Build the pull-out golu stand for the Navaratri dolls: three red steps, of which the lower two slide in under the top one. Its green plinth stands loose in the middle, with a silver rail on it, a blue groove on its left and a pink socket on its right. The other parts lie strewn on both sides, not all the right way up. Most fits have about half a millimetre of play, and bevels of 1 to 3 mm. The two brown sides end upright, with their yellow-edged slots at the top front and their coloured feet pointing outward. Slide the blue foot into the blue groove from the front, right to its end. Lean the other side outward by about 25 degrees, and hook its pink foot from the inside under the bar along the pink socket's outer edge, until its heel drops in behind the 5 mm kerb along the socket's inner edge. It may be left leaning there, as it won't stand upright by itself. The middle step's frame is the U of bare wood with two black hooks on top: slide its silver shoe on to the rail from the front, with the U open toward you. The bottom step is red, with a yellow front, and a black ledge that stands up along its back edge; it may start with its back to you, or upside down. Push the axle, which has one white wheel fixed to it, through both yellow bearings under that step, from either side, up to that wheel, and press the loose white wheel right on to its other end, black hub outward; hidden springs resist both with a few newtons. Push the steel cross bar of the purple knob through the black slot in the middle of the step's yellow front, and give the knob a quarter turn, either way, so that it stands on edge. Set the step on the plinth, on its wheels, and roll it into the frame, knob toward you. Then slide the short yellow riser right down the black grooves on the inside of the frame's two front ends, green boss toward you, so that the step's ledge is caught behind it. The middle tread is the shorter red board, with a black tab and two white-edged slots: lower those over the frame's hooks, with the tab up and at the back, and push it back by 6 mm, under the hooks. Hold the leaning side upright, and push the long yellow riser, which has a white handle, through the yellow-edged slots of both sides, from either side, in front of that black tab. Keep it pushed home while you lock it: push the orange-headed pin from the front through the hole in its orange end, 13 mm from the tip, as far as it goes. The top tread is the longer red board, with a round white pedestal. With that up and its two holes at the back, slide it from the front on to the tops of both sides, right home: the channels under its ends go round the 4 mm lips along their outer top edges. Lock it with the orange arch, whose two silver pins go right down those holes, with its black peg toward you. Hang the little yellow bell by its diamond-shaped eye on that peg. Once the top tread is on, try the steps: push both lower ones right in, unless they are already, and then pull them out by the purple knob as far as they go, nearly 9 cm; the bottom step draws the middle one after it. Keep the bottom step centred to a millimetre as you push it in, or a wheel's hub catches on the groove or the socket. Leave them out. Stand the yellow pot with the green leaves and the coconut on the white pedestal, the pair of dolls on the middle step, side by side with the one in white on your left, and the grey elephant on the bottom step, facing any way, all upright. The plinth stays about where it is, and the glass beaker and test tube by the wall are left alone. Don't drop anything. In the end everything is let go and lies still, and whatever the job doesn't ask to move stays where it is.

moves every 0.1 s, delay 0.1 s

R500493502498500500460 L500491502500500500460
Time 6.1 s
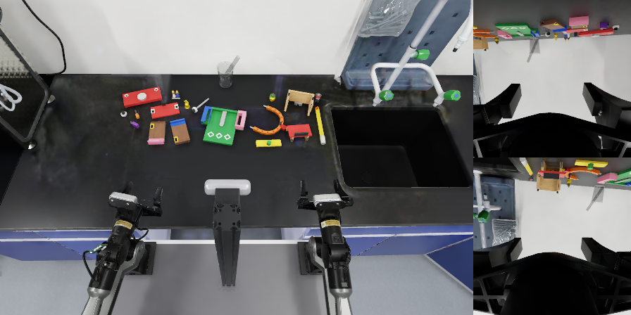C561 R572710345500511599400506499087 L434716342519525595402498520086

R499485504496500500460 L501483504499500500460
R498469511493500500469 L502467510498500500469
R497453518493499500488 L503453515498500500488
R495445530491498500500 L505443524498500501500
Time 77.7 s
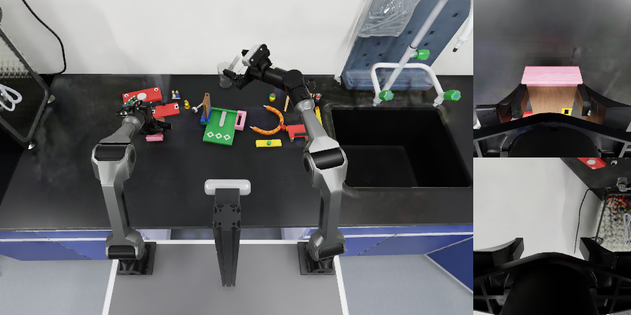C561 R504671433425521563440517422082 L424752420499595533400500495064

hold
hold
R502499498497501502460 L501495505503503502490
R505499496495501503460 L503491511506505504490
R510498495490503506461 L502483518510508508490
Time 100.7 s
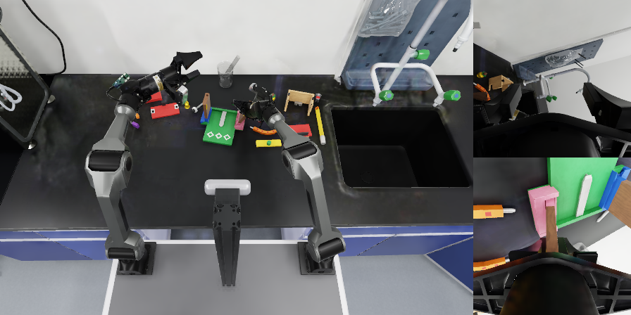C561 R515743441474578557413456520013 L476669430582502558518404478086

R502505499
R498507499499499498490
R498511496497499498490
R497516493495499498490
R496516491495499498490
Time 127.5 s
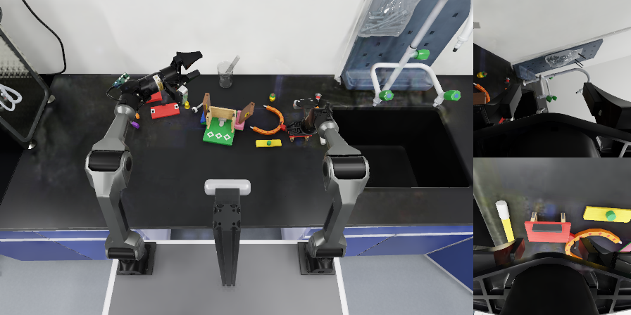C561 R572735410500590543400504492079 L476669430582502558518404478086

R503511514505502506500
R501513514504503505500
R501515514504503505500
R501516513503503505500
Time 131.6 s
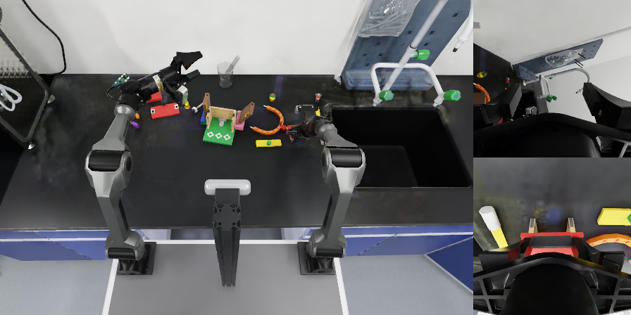C561 R574749416497589546400500494058 L476669430582502558518404478086

R499477498
R499479502
R499484503
R499488504
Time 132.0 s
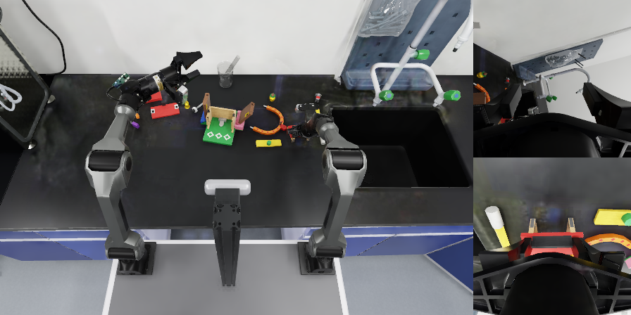C561 R574746415497589545400500494058 L476669430582502558518404478086

R499489503
R499489503
R499489503
R499491504
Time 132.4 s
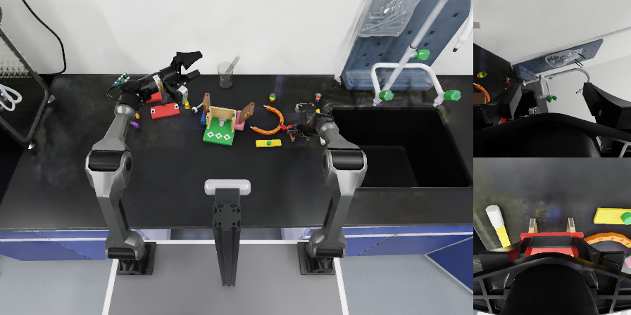C561 R574744415497589545400500494058 L476669430582502558518404478086

R499494503
R500497501
hold
hold
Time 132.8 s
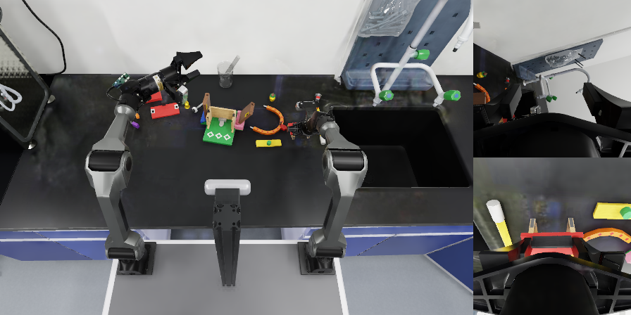C561 R574743416497589546400500494058 L476669430582502558518404478086

hold
hold
R498494507504499499490 L498500507500497501460
R495487514508499498490 L495501513501494501460
R493476523513499496490 L489502523503488502463
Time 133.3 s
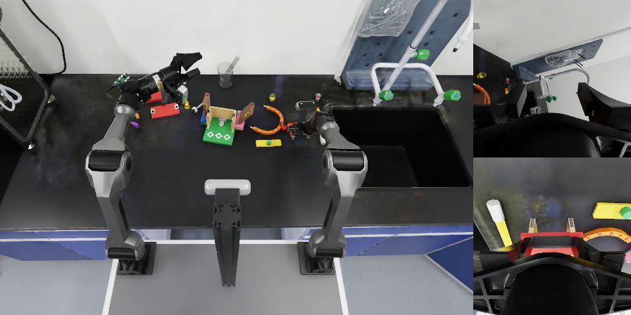C561 R573742416497588547400500493058 L476668430581502559519404477052

R492467530517499494490 L484505530503484502483
R495471526515499495490 L486506527503486502494
R493469526516499496490 L485507526502487502500
R491466527517498497490 L484507526502487503500
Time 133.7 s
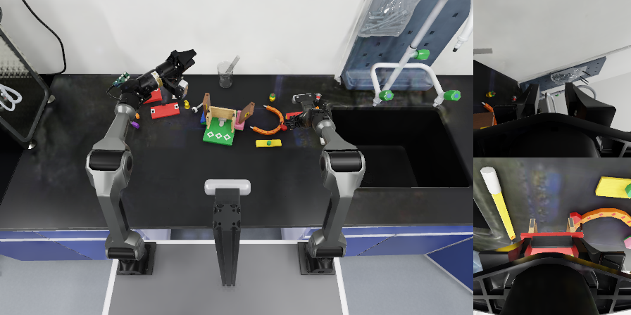C561 R571735424501581559401507492058 L470668438570501571524406478035

R489463528518498497490 L484506525503486504500
R486459528519497497490 L481507525502485505500
R483456528520496498490 L480508525502484505500
R482456527520496498490 L481508523502485505500
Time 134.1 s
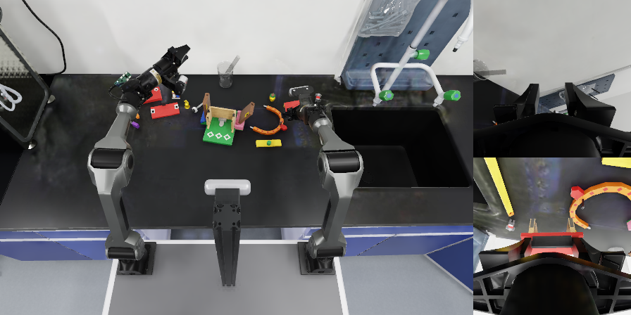C561 R567726431502571570401512491058 L463670446557502582531407480035

R478456527521495499490 L480510522501484506500
R474455527522494500490 L478511521500484508500
R475459524520493501490 L481510517500486508500
R472460522520492501490 L481510515500487508500
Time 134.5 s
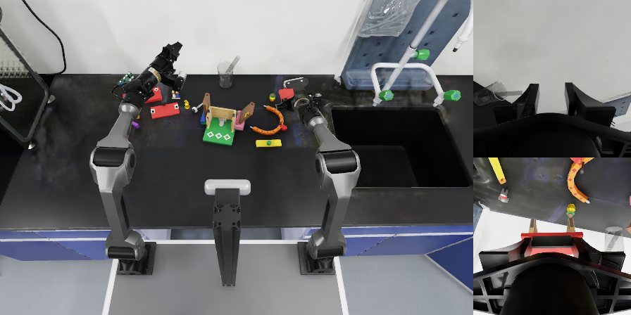C561 R561716439499558581402515488058 L454674453540505591539409488035

R470460520520491501490 L481511514499487509500
R469461519519491502490 L481511513499488509500
R465460517519490503490 L480512511498488510500
R461460516519489504490 L480513509497488510500
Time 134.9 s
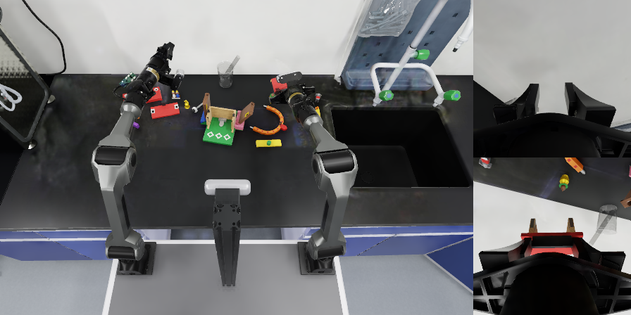C561 R552708444492546588403516483058 L446679458525510596545411498035

R461461514519488504490 L481512508497488510500
R458463511518487504490 L482513506496488511500
R456464509518485505490 L481514505496489512500
R457466506516485505490 L483513504496490512500
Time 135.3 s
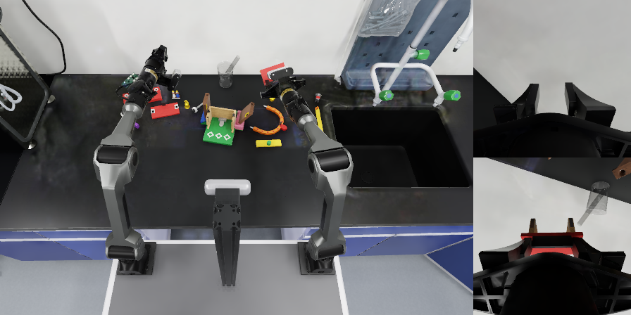C561 R541702448481533592405517475058 L437685460508518598549414512035

R454469503515484506490 L482514502495491513500
R451471500514483506490 L482515500493490514500
R452473499513484506490 L484514500493491513500
R451477496512483507490 L484516498492492514500
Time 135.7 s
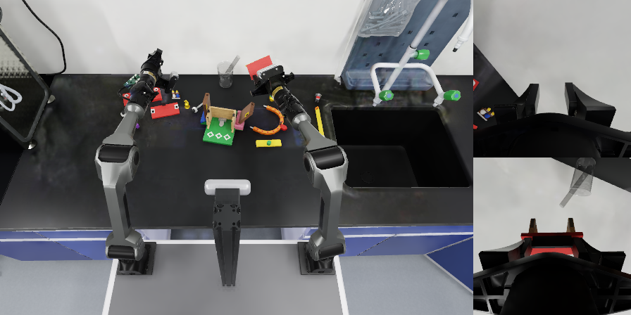C561 R528697449467522592409518462058 L429693460492528596552419528035

R450479493511482507490 L484517497492493513500
R454480492510483507490 L485514497493494514500
R453483489508482507490 L486514496492494514500
R452485486508481507490 L486515494491495515500
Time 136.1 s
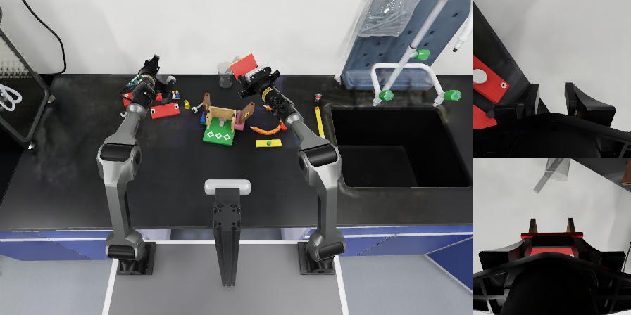C561 R514697448451515586416518449058 L422702458479539590552427544035

R455486486507482507490 L487514494491496515500
R456489483505481507490 L487514493490496515500
R456491481504481507490 L486516492489496515500
R459491480503482507490 L487514492490497514500
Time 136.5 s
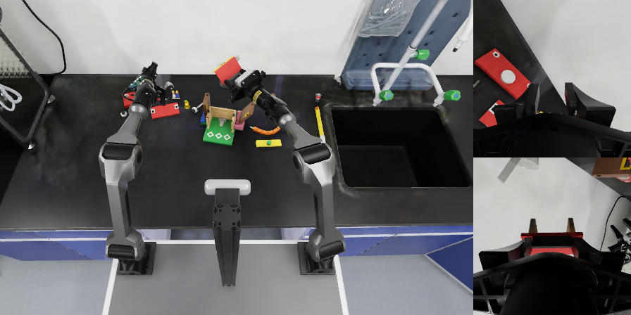C561 R500699444436511576426518435058 L417711454469550581552438559035

R460493478502482507490 L487515491489497514500
R460495477501482507490 L487515490488498515500
R463495477501483507490 L487515490488498515500
R466496476500484507490 L486517488487498515500
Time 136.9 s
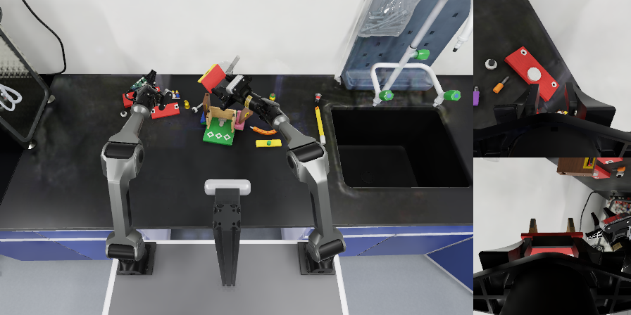C561 R487703438422510562440516422058 L413719449460560570549450571035

R468496476499484506490 L485520485485498515500
R476492481499487506490 L486514488488500514500
R479492482499488506490 L486516487487500514500
R480493482499489506490 L484519485485500514500
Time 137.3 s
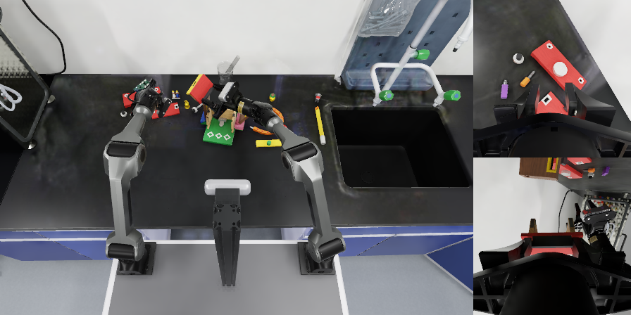C561 R479708431413511549453515413058 L410728443455569557547464581035

R483491484498491506490 L484517486486500514500
R486490486498493506490 L483519485485501514500
R489488489498494506490 L481518486486501514500
R492485492499496507490 L481515487487501513500
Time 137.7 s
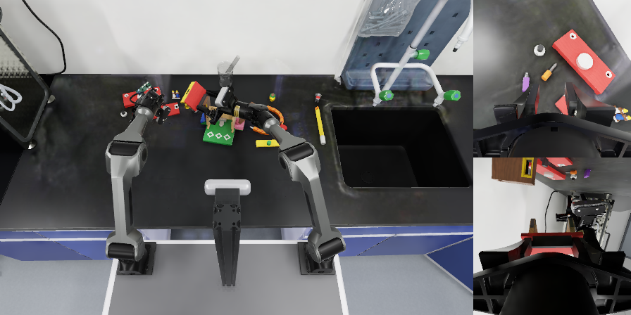C561 R474711426409513540461513409058 L408738437451576543544479587035

R495484496499498507490 L481514490489502513500
R497482498499499507490 L481510492491502512500
R499481499499500507490 L481508494492503512500
R500480500499500507490 L482505495493503512500
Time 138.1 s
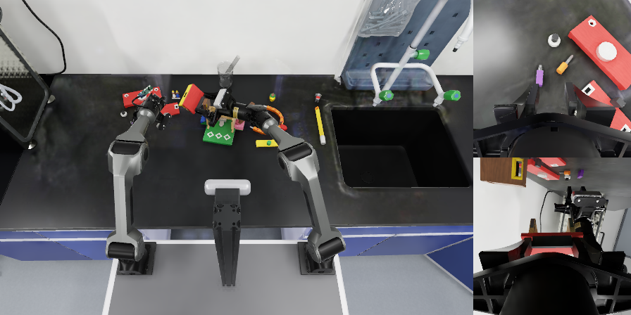C561 R473712425408513538464513408058 L407744433450579536544487589035

R500480500499501507490 L482503496494503512500
R500480500499501507490 L482499498495503512500
R500482501500501506490 L482497499496503512500
R500485500500500504490 L483497499496504512500
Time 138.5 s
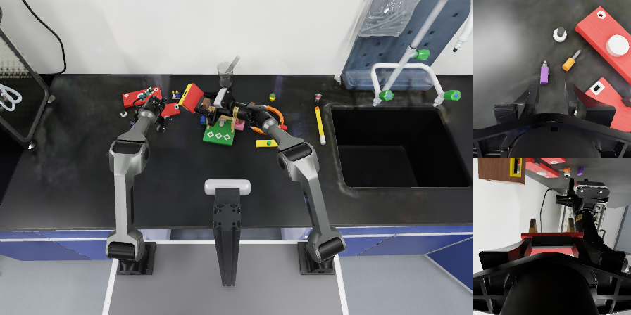C561 R472710425408510538463511408058 L407748432449580532543491590035

R500489499 L482498499496504512500
R500493499 L482500499495504512500
R500497500 L482499499496503511500
L483496499496503511500
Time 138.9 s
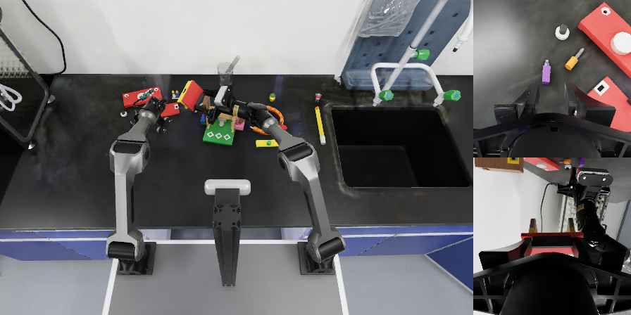C561 R472707425408508538463510408058 L406750431449581530543493590035

L483493500497504511500
L484491500498504512500
L484491501498504512500
L484491501498504511500
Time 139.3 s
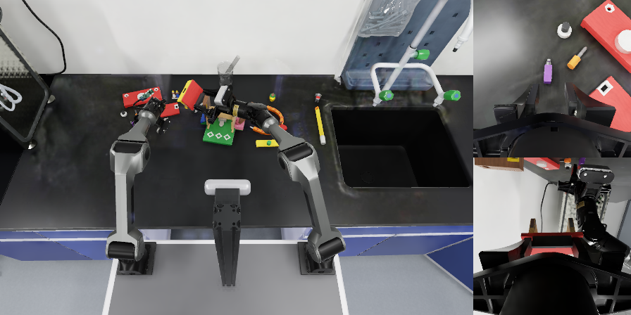C561 R472707425408508538463510408058 L406751431449581530543494590035

L485492500498504511500
L488493501498503509500
L490495501499503507500
L493496500499502505500
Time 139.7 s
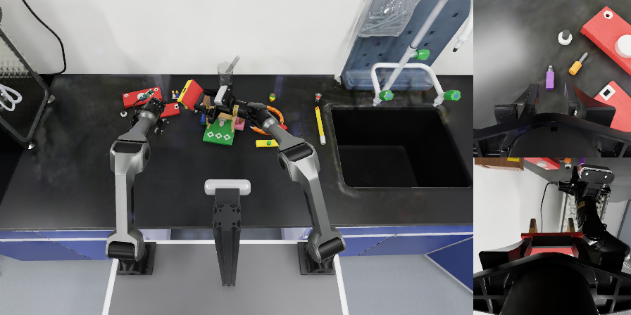C561 R472707425408508538463510408058 L403749431444578530546498589035

L496497501500501503500
L498498501
hold
hold
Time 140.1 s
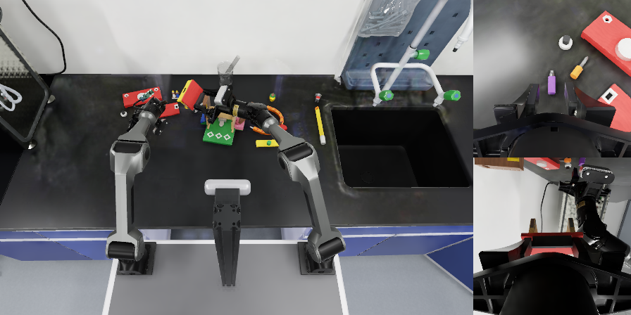C561 R472707425408508538463510408058 L402749432443576530547500588035

hold
L499506501
L498513503500502500500
L497517505
L496519506501501500500
L497515507
